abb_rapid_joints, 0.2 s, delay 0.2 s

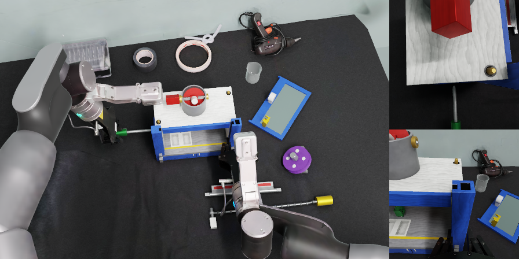R joints 30 28 -72 -98 55 2 -65, 508 -90 86, 93 -3 -37, -4 -100 0, 21. L joints -87 14 125 -35 -49 3 -66, 578 173 62, -2 -30 -95, -100 5 0, 15. Camera 88 58 1110, 41 -6 -91, -14 -99 0
T_ROB_R: MoveAbsJ [29.6,27.7,-71.8,-98.1,55.0,2.3,-65.4], vmax, fine, tool0;
T_ROB_R: g_MoveTo 21.0;
T_ROB_L: MoveAbsJ [-87.2,14.0,125.2,-34.6,-49.1,3.5,-66.1], vmax, fine, tool0;
T_ROB_L: g_MoveTo 15.3;

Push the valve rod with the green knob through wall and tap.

T_ROB_R: g_MoveTo 11.2;
T_ROB_L: MoveAbsJ [-87.2,13.3,124.8,-33.8,-49.6,3.9,-66.3], vmax, fine, tool0;
T_ROB_L: g_MoveTo 0.0;
